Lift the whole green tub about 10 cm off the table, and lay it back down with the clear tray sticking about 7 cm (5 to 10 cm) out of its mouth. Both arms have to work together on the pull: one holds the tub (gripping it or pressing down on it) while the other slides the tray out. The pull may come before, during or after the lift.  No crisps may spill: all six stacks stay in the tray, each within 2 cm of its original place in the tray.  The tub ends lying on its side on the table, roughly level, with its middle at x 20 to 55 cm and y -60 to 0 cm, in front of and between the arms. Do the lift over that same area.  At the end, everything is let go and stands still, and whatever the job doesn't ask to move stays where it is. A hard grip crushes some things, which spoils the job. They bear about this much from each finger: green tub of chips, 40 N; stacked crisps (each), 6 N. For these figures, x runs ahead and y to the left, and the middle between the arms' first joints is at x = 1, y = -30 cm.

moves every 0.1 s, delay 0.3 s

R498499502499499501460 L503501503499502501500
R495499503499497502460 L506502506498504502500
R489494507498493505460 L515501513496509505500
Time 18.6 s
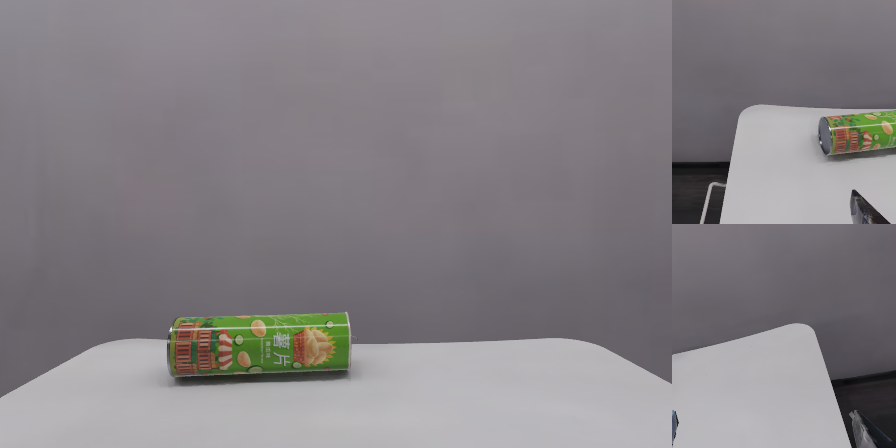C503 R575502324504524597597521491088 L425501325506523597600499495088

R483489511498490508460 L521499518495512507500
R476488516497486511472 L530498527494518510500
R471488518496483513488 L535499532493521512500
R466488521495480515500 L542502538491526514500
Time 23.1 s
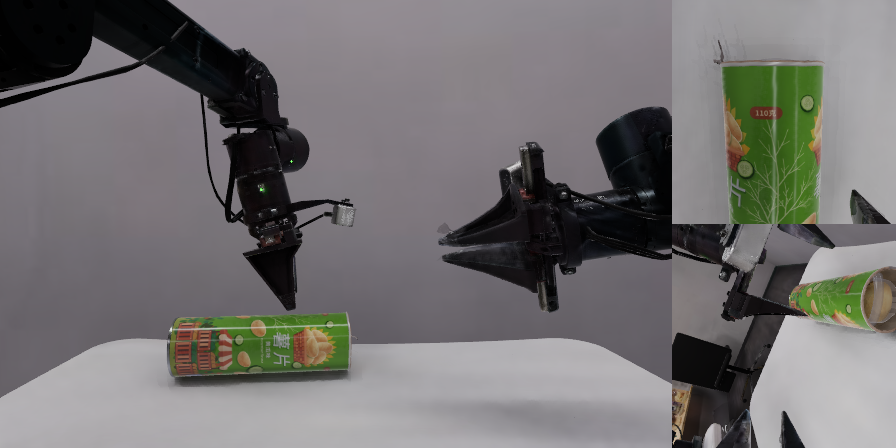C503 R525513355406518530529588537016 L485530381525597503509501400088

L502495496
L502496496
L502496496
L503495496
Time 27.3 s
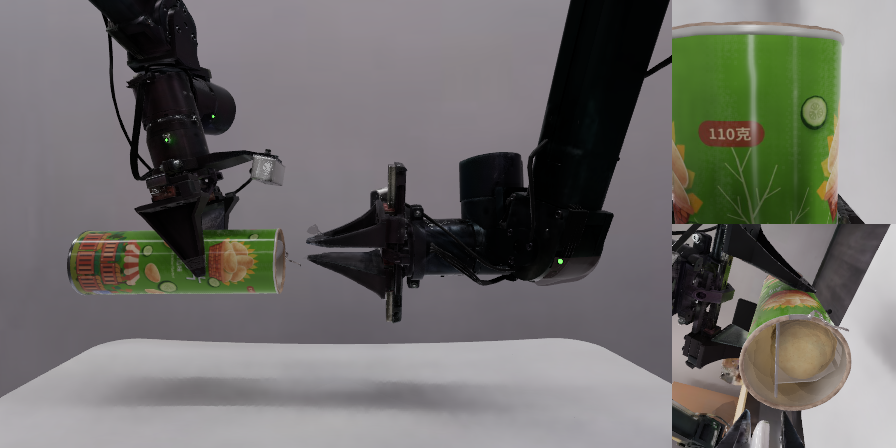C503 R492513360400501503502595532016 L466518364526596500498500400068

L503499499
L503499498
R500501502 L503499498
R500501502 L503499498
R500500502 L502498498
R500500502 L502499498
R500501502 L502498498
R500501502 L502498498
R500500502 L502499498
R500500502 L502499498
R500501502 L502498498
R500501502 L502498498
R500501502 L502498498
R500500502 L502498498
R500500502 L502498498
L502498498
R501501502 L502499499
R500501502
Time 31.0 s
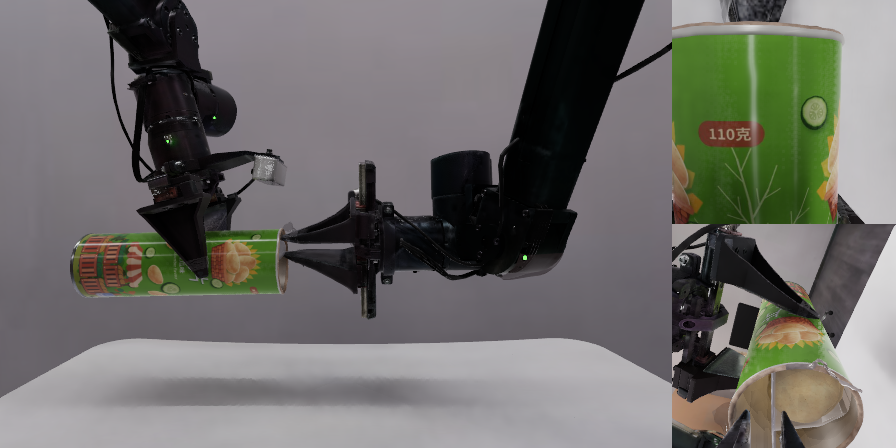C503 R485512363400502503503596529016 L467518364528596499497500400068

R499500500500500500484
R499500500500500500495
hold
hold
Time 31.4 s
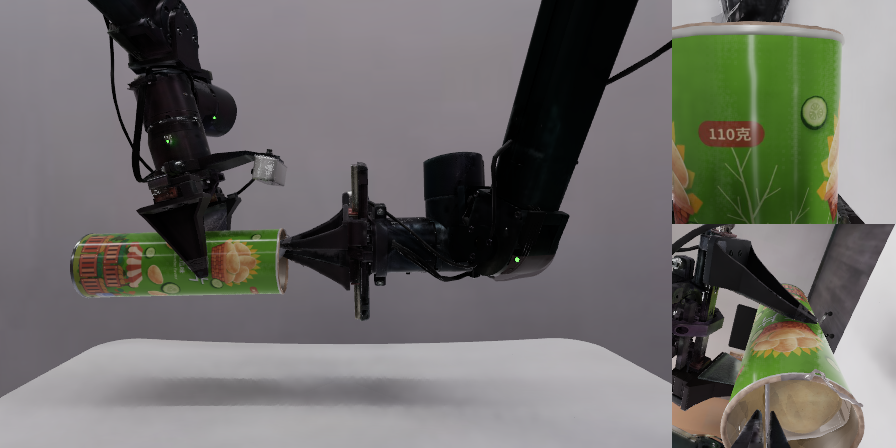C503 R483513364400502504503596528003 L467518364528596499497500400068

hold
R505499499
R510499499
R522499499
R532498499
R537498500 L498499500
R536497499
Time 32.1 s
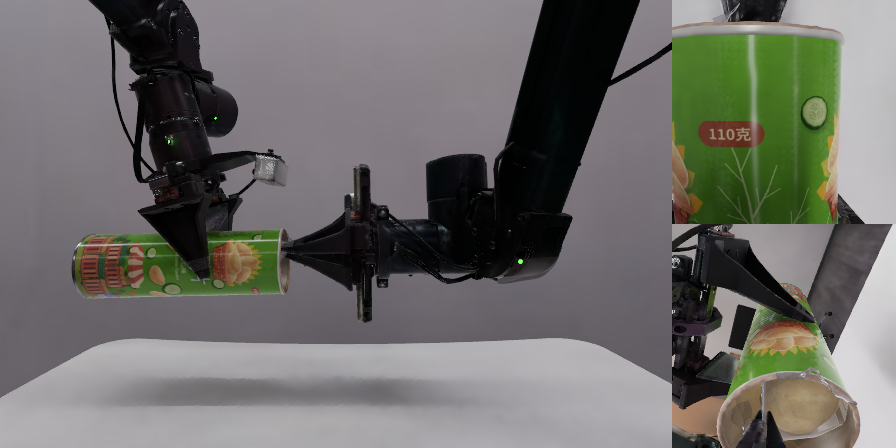C503 R485513363400502504503596528001 L467518364528596498497499400068

R529496499
R522494499
R510496500
R502497500
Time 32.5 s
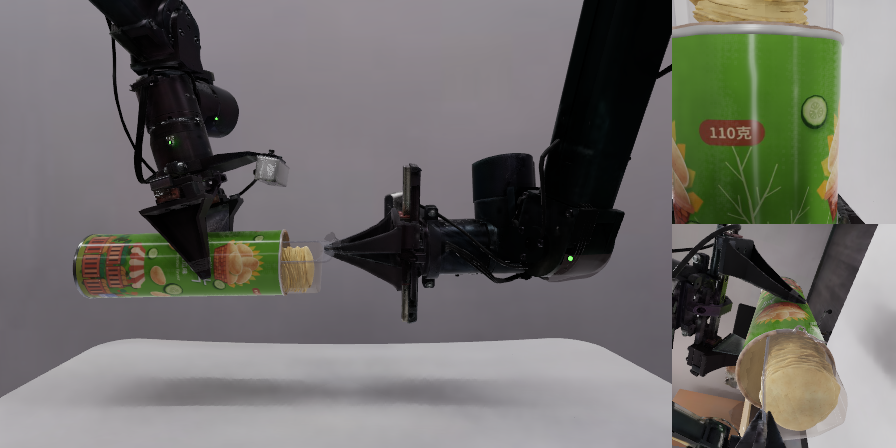C503 R497513363400502504503596527001 L467518364528596499497499400068

R499498499502499500519
R500498500502500500519
R500498500501500500514
hold
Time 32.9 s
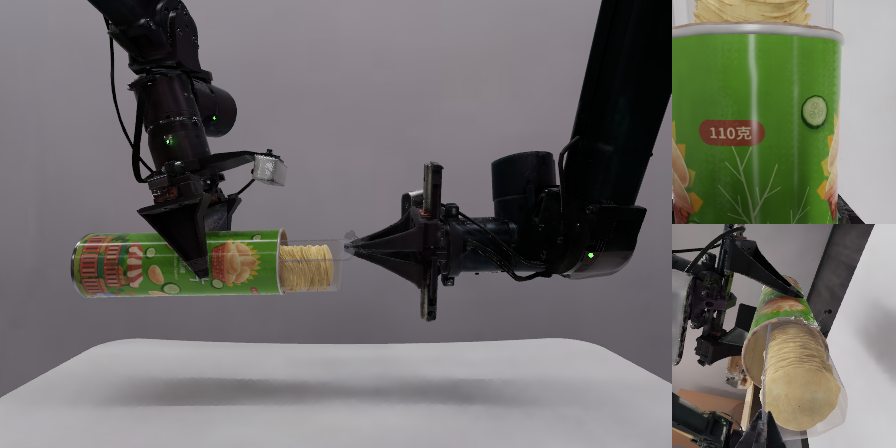C503 R501513363400502504503596527004 L467518364528596499497499400068

hold
hold
hold
hold
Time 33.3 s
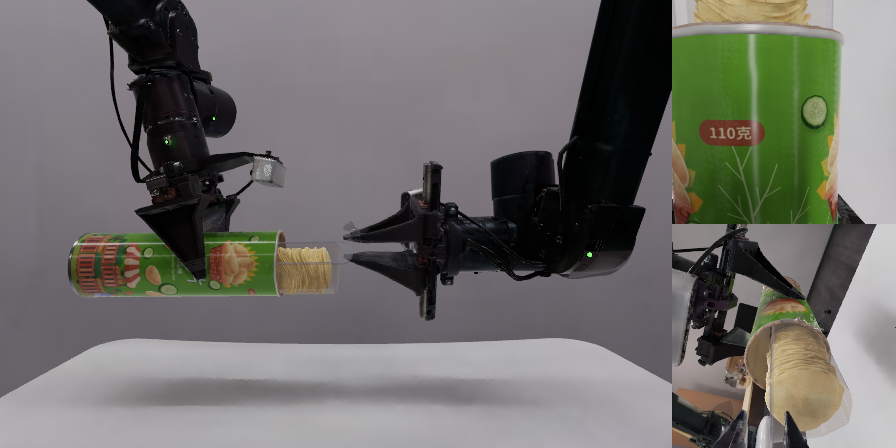C503 R501513363400502504503596528019 L466518364527596498497499400068

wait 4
R505500500
R508500500
R515499499500499500508 L500502500
R520499499500499500508 L500504500
R520497499500499500509 L500515500
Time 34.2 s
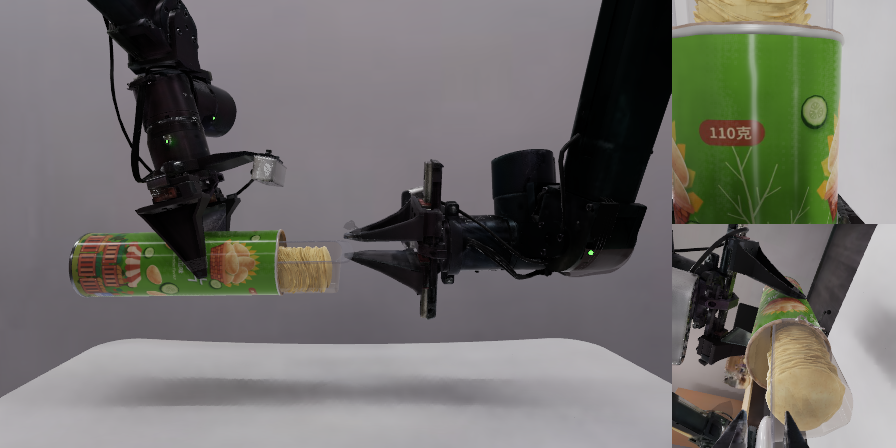C503 R502512363400502504503596528019 L466518364528596499497499400068

R519496499500499500506 L500525500
R514495498 L500536501
R511495498 L500544501
R505497498 L499545501
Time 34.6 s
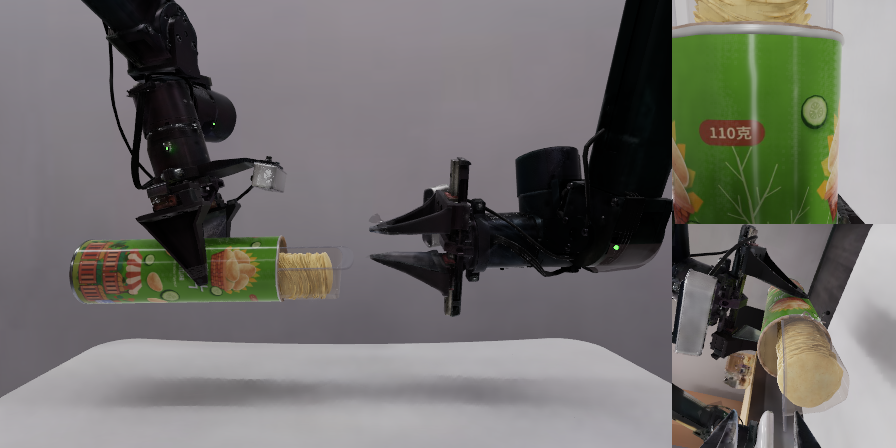C503 R509512364400502505503596528029 L466521364528596499497500400068

R502499498 L499541502
R501500498 L499532503
L499526502
L499518501
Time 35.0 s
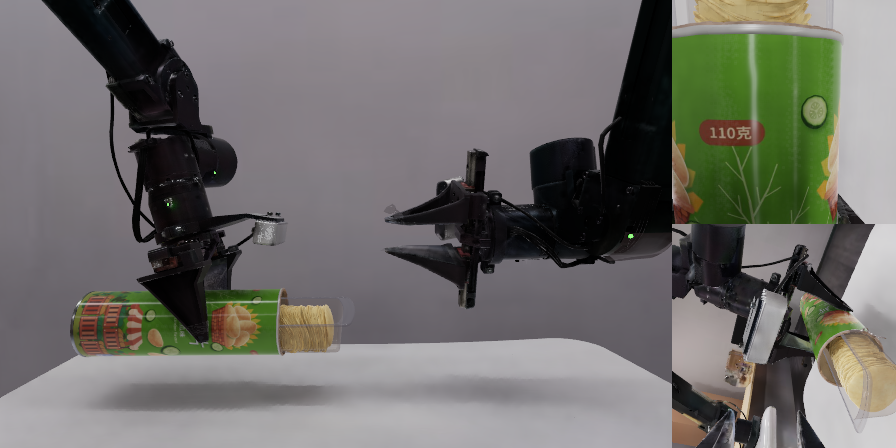C503 R512510363400502504503596529031 L467535363528596499497499400068

L499514500
L498509499
L498508498
L498506498499499501521
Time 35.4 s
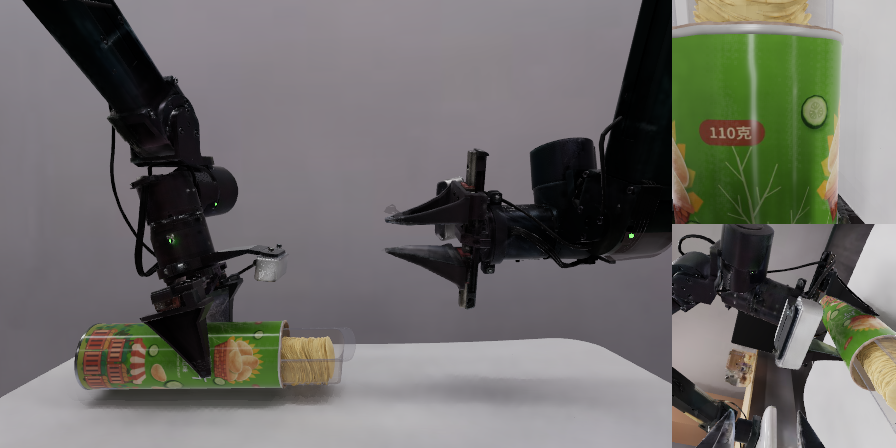C503 R512510363400502504503596528031 L467543364528596500497500400068

L498505499499499501521
L498505498499499501515
L497505498
L497505498
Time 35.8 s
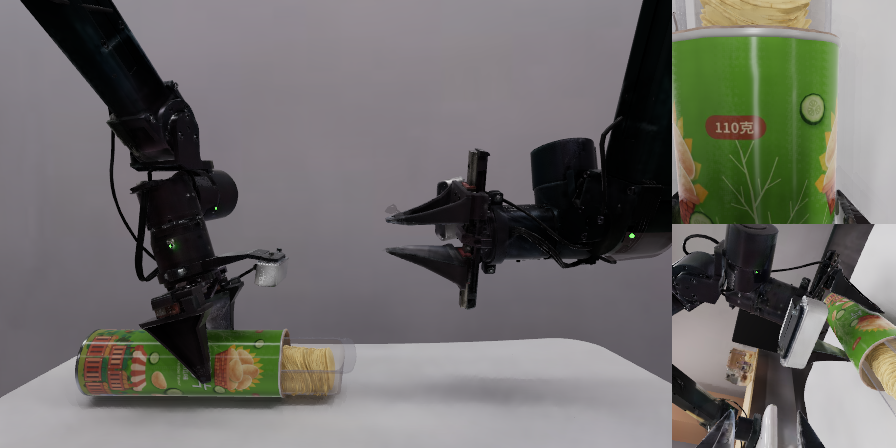C503 R512510363400502504503596528031 L467544364528596500497501400079

L497505498
L497505498
L494495498
L491485499
L487466499
L484453501
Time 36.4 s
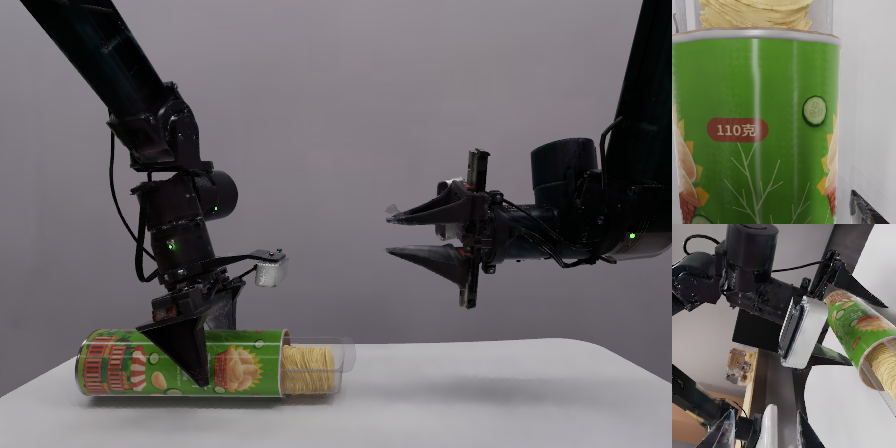C503 R512510363400502504503596528031 L467544364529596500497501400087

L483454501
L485461500500501500500
L492483496499501501500
L500500494498501501500
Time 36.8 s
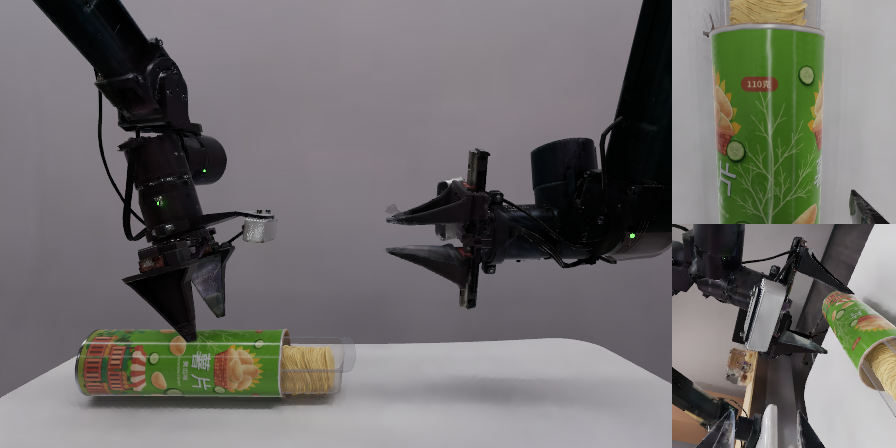C503 R512510363400502504503596528031 L463531365528596501498501400087

L502507495
L500505497
L499504499
L498504499
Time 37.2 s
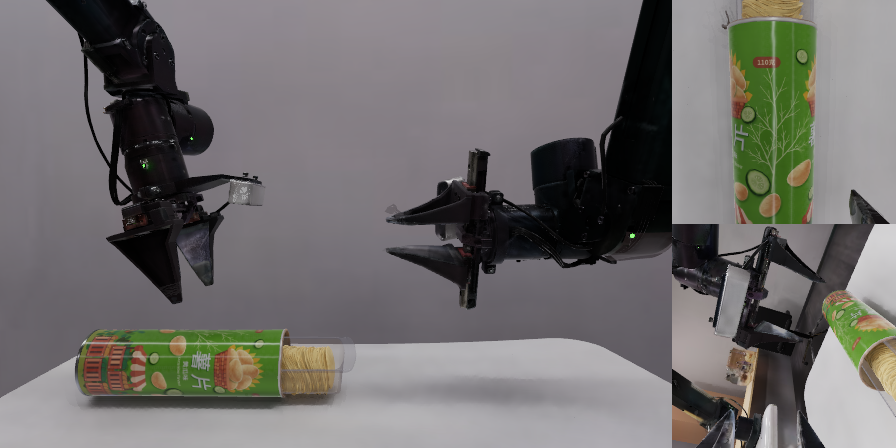C503 R512510363400502504503596528031 L461524365529596501498501400087

L498504499
L499504499
L499504499
L498504499
L498503499
L498503499
L498504499
L498504499
L499503499
L498503499
L498503499
L498503499
L499504499
L498504499
L498503499
L499502499
L499502499
L499502499
L499502499
L499502499
L499502499
L499502499
L499502500
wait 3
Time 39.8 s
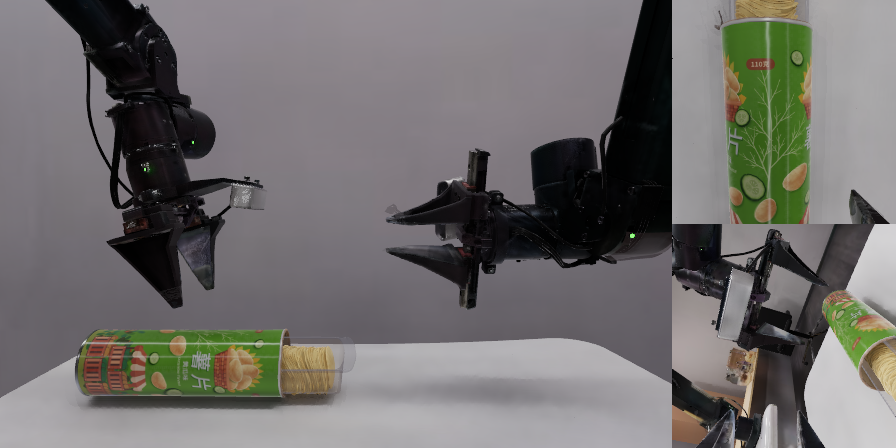C503 R512510363400502504503596528031 L461525364528596500497500400087

hold
hold
hold
hold
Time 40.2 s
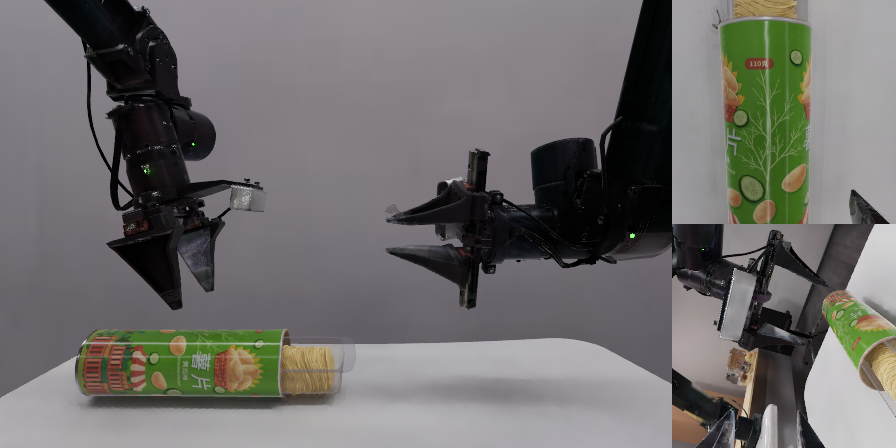C503 R512510363400502504503596528031 L461525364528596499497500400087

hold
hold
hold
hold
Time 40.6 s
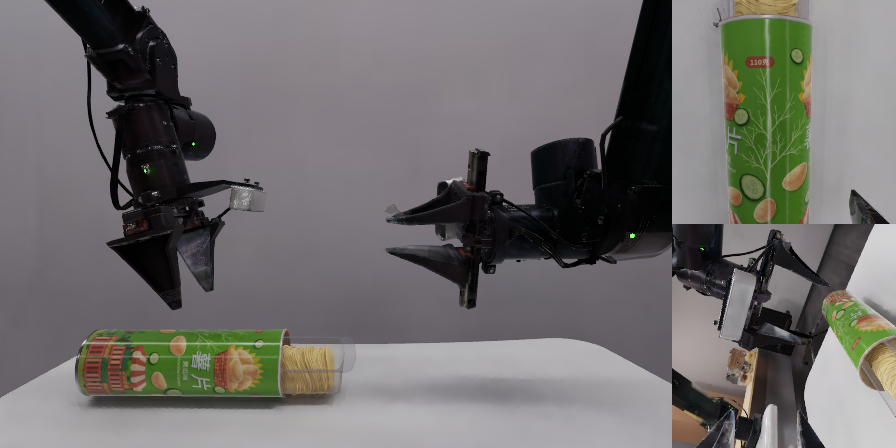C503 R512510363400502504503596528031 L461525364528596499497500400087

done
